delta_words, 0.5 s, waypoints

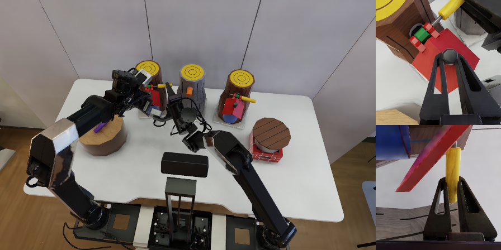R -61 665 617, -38 -27 88, 8 -96 -27, 12. L -130 647 557, 38 59 72, 80 18 -57, 14. Camera 865, 2 83 55, 100 -3 0

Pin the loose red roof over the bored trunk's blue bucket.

R left 14 up 1 near 3 tipaway 0 close 12 L right 0 tipaway 0 close 14
